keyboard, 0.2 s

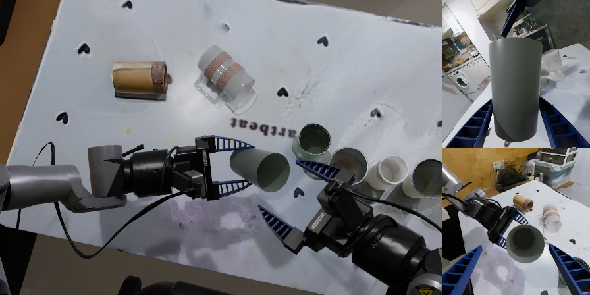R 109 797 102, -71 45 54, 65 11 75, 102. L 54 894 163, 99 4 10, 8 41 -91, 63. Camera 1061, 0 98 21, 100 0 0

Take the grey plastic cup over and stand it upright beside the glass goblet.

R> d3 f10 w7 k2 q2 l6 L> x15
